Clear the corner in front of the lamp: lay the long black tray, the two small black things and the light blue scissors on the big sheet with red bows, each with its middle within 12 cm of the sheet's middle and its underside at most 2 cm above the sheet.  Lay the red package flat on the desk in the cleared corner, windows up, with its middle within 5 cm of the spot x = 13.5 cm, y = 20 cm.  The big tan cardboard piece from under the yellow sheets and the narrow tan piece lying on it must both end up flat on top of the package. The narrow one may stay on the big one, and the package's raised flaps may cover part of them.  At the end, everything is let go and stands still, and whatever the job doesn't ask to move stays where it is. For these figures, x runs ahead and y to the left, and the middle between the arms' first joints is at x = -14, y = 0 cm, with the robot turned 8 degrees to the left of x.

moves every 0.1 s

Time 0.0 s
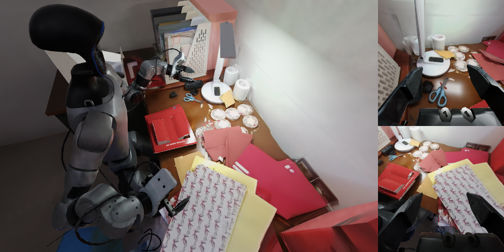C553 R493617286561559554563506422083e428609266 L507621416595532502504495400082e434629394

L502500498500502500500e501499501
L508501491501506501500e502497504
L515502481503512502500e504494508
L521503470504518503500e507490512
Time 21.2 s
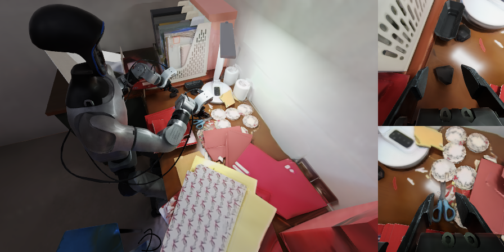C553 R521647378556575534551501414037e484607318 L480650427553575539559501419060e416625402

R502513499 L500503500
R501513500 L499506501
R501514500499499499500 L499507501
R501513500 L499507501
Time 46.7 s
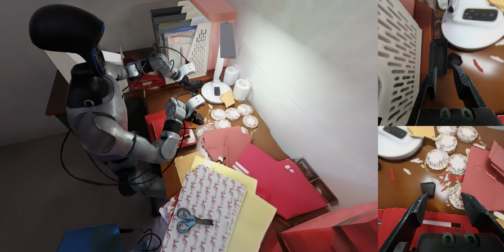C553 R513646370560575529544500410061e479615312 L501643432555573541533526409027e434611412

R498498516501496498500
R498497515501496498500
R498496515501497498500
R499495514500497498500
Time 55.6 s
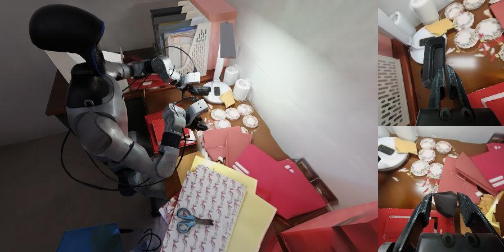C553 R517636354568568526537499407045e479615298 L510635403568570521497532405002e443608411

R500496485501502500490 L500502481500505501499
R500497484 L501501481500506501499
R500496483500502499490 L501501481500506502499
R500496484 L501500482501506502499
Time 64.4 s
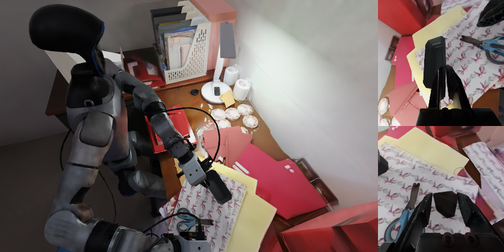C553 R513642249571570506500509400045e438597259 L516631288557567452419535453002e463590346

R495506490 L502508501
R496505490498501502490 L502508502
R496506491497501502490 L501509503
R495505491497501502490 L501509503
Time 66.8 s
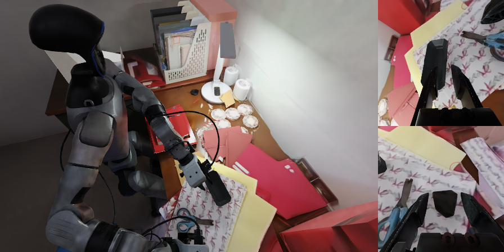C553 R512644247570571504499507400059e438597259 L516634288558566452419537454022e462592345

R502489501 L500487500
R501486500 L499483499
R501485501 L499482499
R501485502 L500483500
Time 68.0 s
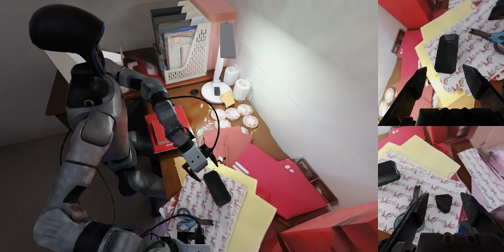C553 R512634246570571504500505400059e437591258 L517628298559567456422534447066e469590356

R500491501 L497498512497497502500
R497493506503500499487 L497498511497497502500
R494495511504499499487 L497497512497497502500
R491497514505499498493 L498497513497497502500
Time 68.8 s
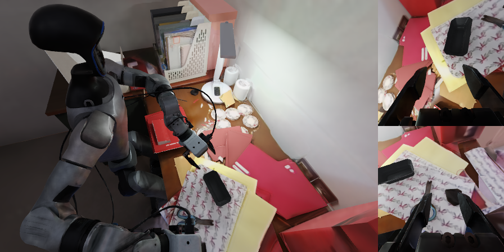C553 R507631253571569510504511401047e431591258 L516630309560569459426529440066e471594367

R491497513504498499500 L498495511496498502500
R491497513504498499500 L499495511496498502500
R491497514505498498500 L498494511497497502500
R489498515505499498500 L499495513497497502500
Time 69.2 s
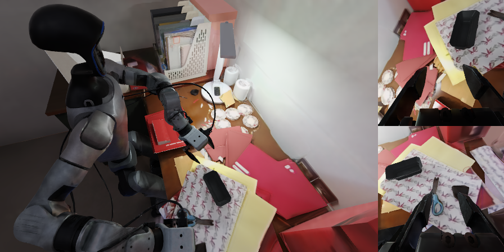C553 R503631257572568515506515401047e427592259 L516630315560570461428526436066e470596372

R489497515505498498500 L499495513496497502500
R490497515504498498500 L499495513496497501500
R490497514505498498500 L499494512496497501500
R490497515505498499500 L499494512496497501500
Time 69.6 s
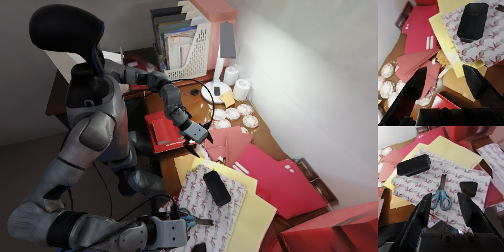C553 R500630262573566519509518402047e423592261 L516631320560570462430524433066e470597376

R491497513505499499500 L499494511496497501500
R490498513505499499500 L499494511496497501500
R489499513505499499500 L500494512496497501500
R489499514505498499500 L500494514496497501500
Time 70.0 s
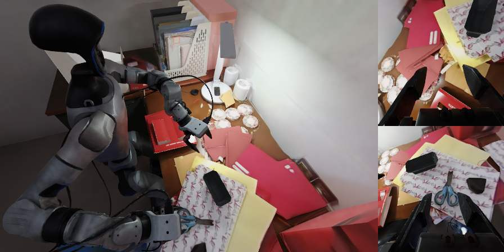C553 R496630266573564524511523403047e419592263 L516631326560571463433521429066e469599381

R489498515505498499500 L500493514497497501500
R488498515505498499500 L500493513497497501500
R488498515506498499500 L500494513496497501500
R489499515506498499500 L500494514496496501500
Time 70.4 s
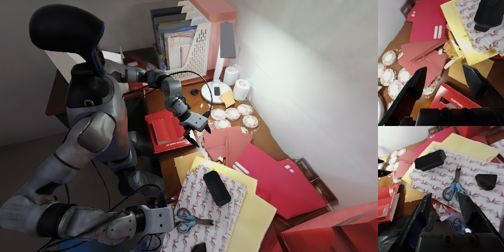C553 R493629271573562529514527405047e415593265 L515632333560572465435518426066e467600385

R490499513505499499500 L500493511496497500500
R489501514506499500500 L500493511496497500500
R488502514506499501500 L501494513496497500500
R488503515507499501500 L501494514496496501500
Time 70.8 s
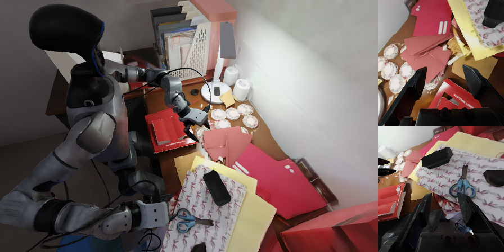C553 R490629275573560533516531406047e413593267 L515632337560572466438516423066e466601389

R488503515508499501500 L500494513496497501500
R488503515508499501500 L500494513497497501500
R487503515507499501500 L501493514497497500500
R487504515507499501500 L500493514496496500500
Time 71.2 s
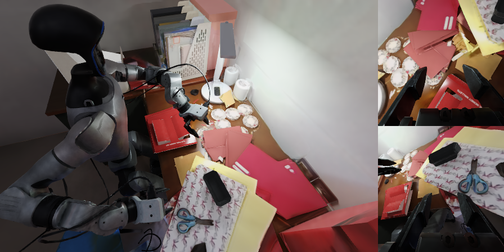C553 R486630280572557539518539410047e409594269 L515633344560573468442513420066e464602393

R488504513506499501500 L501493512496497500500
R489504511506499501500 L501494512497497500500
R490505511507499502500 L501494513497496500500
R490506511507500502500 L500495514496495500500
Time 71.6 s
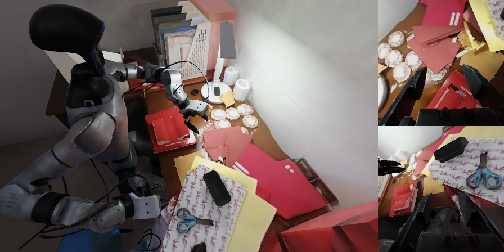C553 R483631284571555544519545413047e407594271 L515633349560574470446510417066e462602396

R489506511507500503500 L501494514496495500500
R488505511507500502500 L501493514497496500500
R489505512507500502500 L502493515497496499500
R489505512507500502500 L501494515497496499500e493505507
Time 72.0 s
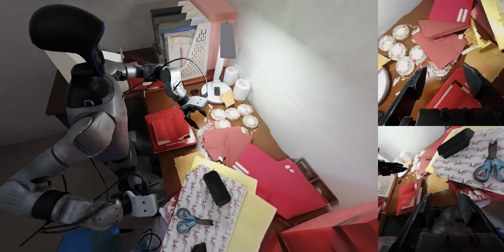C553 R481632287571552548518551416047e406595274 L514634355561575472451508413066e459603400

R490505511506500502500 L501494512497496499500e493505505
R490505510507500503500 L502493513497495499500
R490506510507500503500 L502493515498495499500
R490506510507500503500 L501495516497494499500
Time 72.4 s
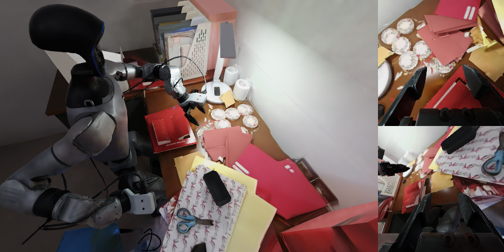C553 R479633289570550551518556419047e405596275 L514634360561575475455506411066e457604401

R490507510507500503500 L501495515497494499500
R490507510508500503500 L501495515497494499500
R490507510508501503500 L502494516497494498500
R490506510508501503500 L502494516497494498500
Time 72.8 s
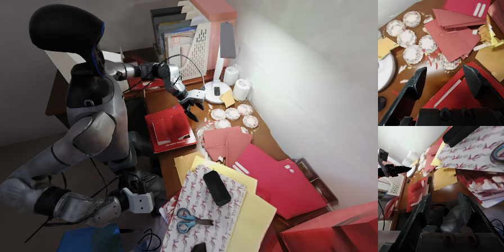C553 R476635292568548555517562423047e404596277 L513636366562576478462505408066e454605404

R491505509507500502500 L502493513498495498500
R491505509507500502500 L502493512498495498500
R491506510507501503500 L501495514498494499500
R490506511508501503500 L501496516497493499500
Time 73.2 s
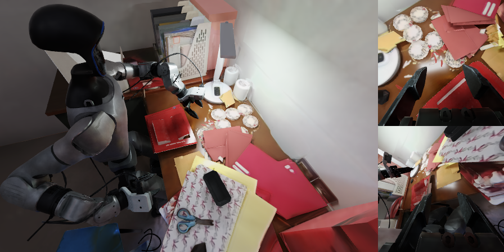C553 R474637295567545558516568428047e403597278 L513636372563576482469504405066e452605406

R490506512508500503500 L501495516497493498500e492506503
R489507511509500503500 L501495517498493498500e492507502
R490506511509501503500 L502494517499493498500
R491505511508501503500 L503494516499494498500
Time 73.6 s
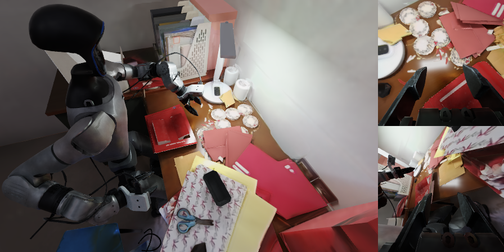C553 R471639297566543561514573434047e402598280 L512637377563576486476502403066e449607407

R491505512508500503500 L502496518499493498500
R490506512509500503500 L501497518499492498500
R490507512510501503500 L501496518499492498500
R491506512510501503500 L501495518499492497500
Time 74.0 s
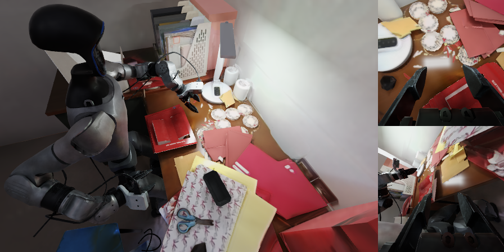C553 R469641300565539565512579440047e402599281 L511639383564577492484502401066e447608408

R491506513510500503500 L501496518498492498500
R490506513510500503500 L501496518498492498500
R492504510507501502500 L502494512499494498500
R494504509507501502500 L501495513499494498500
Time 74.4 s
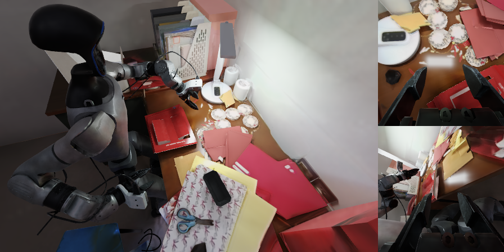C553 R467643302564536567510583445047e401600282 L511639388564577496491502400066e445608409

R494505509508501503500 L501497514499493498500e495506499
R493506509510501503500 L500498517499491498500e493507499
R492507509511501504500 L501497520500491497500
R492507510511501504500 L501496521500491497500
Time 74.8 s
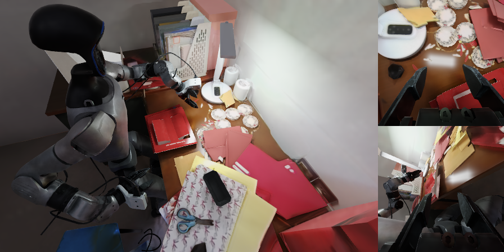C553 R465645304564532570508588453047e402602282 L510641393564577501501501400066e442610409

R493506509509501503500 L502496518500492497500
R494506508509501503500 L501496518500491497500
R494506507510501503500 L501497519500491498500
R494507507511502504500 L500497521500490498500
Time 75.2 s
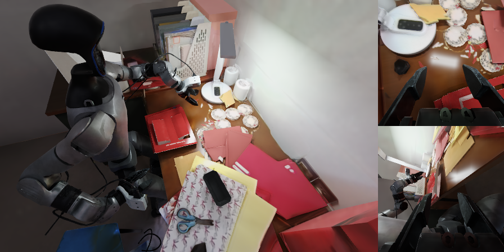C553 R464648305564527572505592460047e403604282 L509642398564576507510501400066e441611410

R494508507511502505500 L500497521500490498500
R494508507511501505500 L499498521500490498500
R495505507509501503500 L501496517500492497500
R495505506509501503500 L501496517500492497500
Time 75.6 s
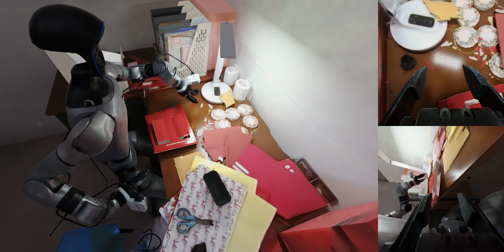C553 R464651305564523573501595468047e405607282 L508643403563576513519501402066e439612410

R495506506510502504500 L500497519501492498500
R495507506511502504500 L499498522501491498500
R495507505511502504500 L499498522500490498500e496505499
R495507505511502504500 L499497522500490498500e497505498
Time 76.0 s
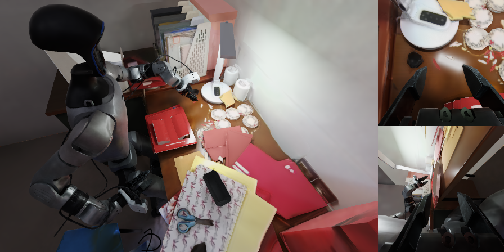C553 R463653305565518574498597477047e407609282 L508645409561577519529501404066e438613410

R495506505509501504500 L500496518501492498500
R495506505509501504500 L500497518501492498500
R495506505510501504500 L499499518500492498500
R494507505510501505500 L499498519500491498500
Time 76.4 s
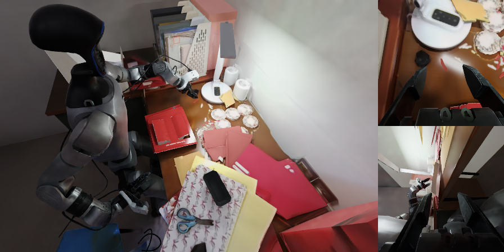C553 R463656305565514574495599485047e410612282 L507646414559577525537501407066e437614409

R494507505510501505500 L500498518500492498500
R494506505509501504500 L500497517501492498500
R494506505509501504500 L499498516501493498500
R494505505507501504500 L500497513500494498500
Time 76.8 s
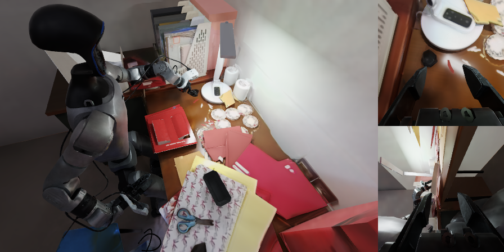C553 R463658305567510574492599493047e412614281 L506647418557576530545502411066e437614409

R494503506505500503500 L500497512500494498500
R495501506504500502500 L500496512500495498500
R495500506503499501500 L501496511501495497500
R496500506503499501500 L500496511501495498500
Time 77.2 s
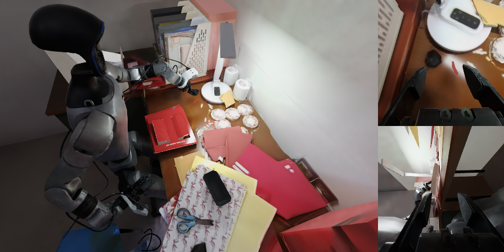C553 R463658305567510574491599495047e413615281 L506648421556576533549502413066e437614409

R496500506 L500496511501495498500
R497500504 L500496509500496498500
R498500503 L501495508500497498500
R498500502 L501496508500497498500
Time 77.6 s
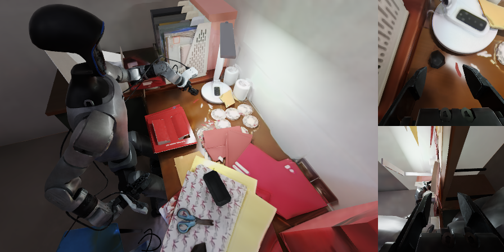C553 R462658306566509575490599497047e413615281 L505648424554576535553502415066e437614409

Re500497496 L501496508500497498500
Re500497495 L501495509500496497500
L501495508500496498500
L501495508501496498500
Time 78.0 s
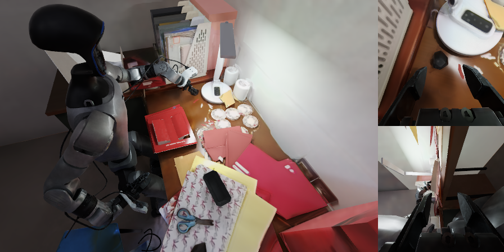C553 R461658307565509575490599497047e413614281 L505649425553577537556502417066e437614409

L501496508501497498500
L502494508501497497500
L502495508500497498500
L501495507500497498500
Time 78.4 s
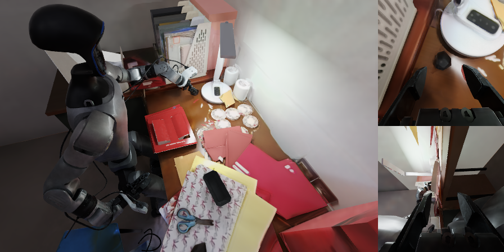C553 R461658307566509575490599497047e413614280 L504650427551577539558502419066e437614409

L502494505
L503492503501499497500
L503493502
L503493502
L503493502
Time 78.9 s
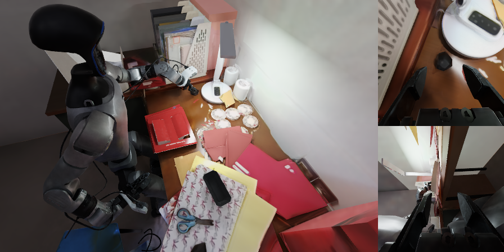C553 R461658307566509575490599497047e413614280 L504649428551576539559502419066e437614409

L502494502
L502496502
L501497501
L500498501
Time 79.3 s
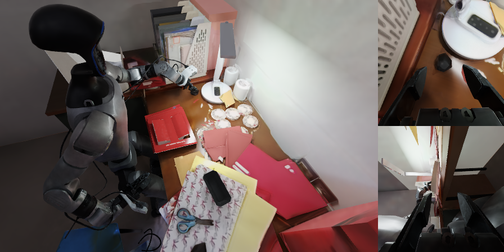C553 R461658307566509575490599497047e413614280 L505648428552575540559501420066e437614409

hold
hold
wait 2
L505508505
L509515509
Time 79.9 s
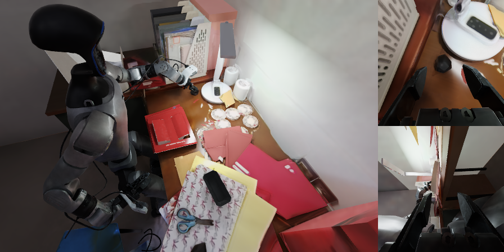C553 R461658307566509575490599497047e413614280 L505648428553575540559501419066e437614409

L510519512
L508519508
L504517504
L501515501
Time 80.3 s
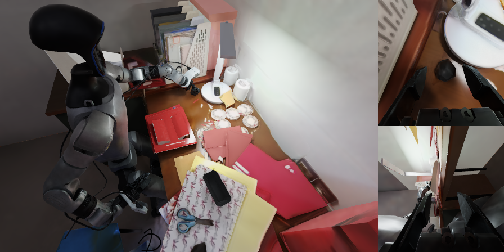C553 R461658307566509575490599497047e413614280 L508654432553575540560501420066e440614408

L500513499
L499513499
L499514499
L498512498
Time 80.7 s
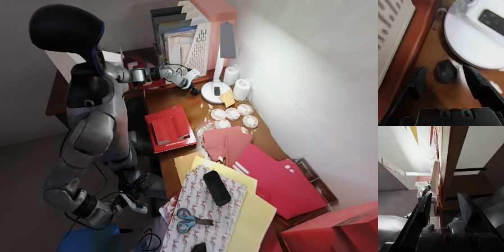C553 R461658307566509575490599497047e413614280 L509656432553574540560501420066e441614407

L498511498
L498511498
L497510498500500502460
L498508498500500501460
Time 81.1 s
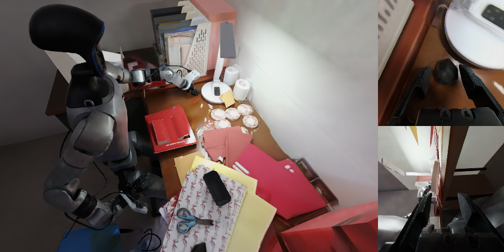C553 R461658307566509575490599497047e413614280 L509658432553574541560501420049e441615407

L498507498500500501460
L498506497499500502460
L497506497499500502460
L497507497499501502460
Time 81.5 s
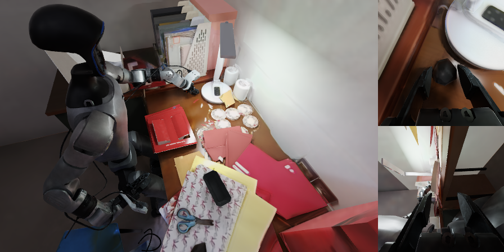C553 R461658307566509575490599497047e413614280 L509658433553574541561501420046e441615407

L497506497
L497506497
L497506497
L497506497
L497505497
L497505498
L497505498
L497505498
L497505498
L497505498
L497505498
L497505498
L497505498
L498483494500502502490
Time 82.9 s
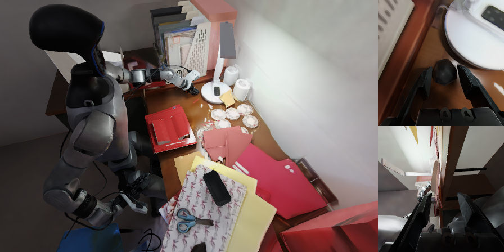C553 R461658307566509575490599497047e413614280 L509658433553574541560501420046e441615407

L498462490499504502490
L502459477499510500490
L508462471500515496490
L509473474501513495490
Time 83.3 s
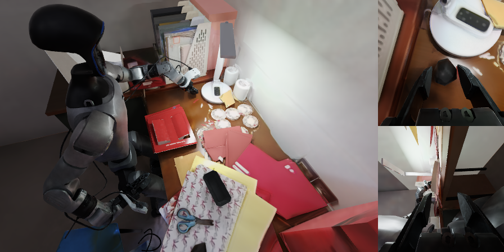C553 R461658307566509575490599497047e413614280 L508649423555577532548502412046e440613409

L507478473501514496490
L507480469501515496490
L506483475501513497490
L507483473500514497490
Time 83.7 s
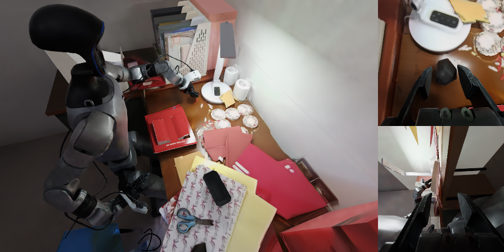C553 R461658307566509575490599497047e413614280 L509646413560577521532502405046e440613409

L507482468500516497490
L508482474500513496490
L508482472501514496490
L508481467500516496490
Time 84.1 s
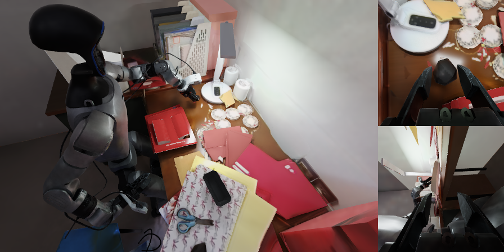C553 R461658307566509575490599497047e413614280 L510644403563577510514501401046e441612409

L508482471500513496490
L507483470500514497490
L508482466500516497490
L507483471500513496490
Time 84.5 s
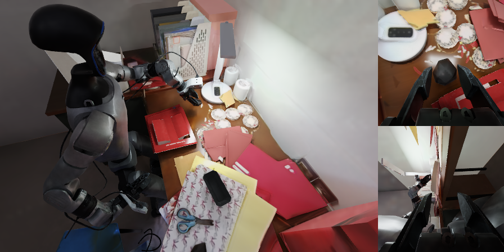C553 R461658307566509575490599497047e413614280 L511640391564577498495501400046e445610408

L505485469499513497490
L506484465499515497490
L506484467499514497490
L505485467499513497490
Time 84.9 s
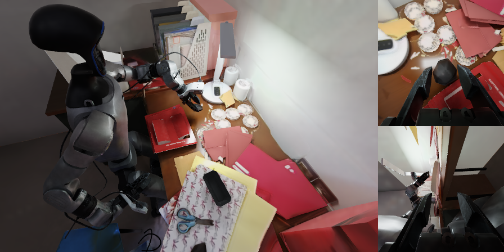C553 R461658307566509575490599497047e413614280 L512638379562577486478500402046e449609406

L504485464499513496490
L505484461499514496490
L504485461499514496490
L503486460499513497490e517490490
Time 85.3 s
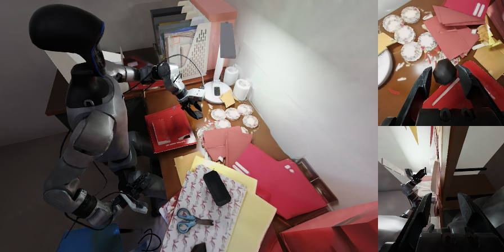C553 R461658307566509575490599497047e413614280 L512636365559576474460500408046e454609402

L503487461500512497490e517489489
L503489474499507497490
L502490473499506497490
L502489468498507497490
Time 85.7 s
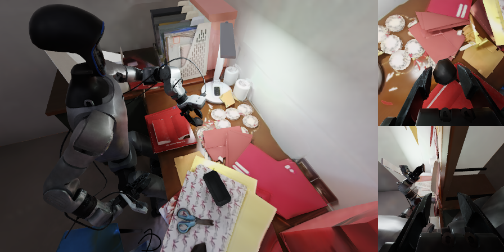C553 R461658307566509575490599497047e413614280 L511635354556576468450500414046e458607398

L502487459498510497490
L504489475499505497490
L504490476499504496490
L502490470499505496490
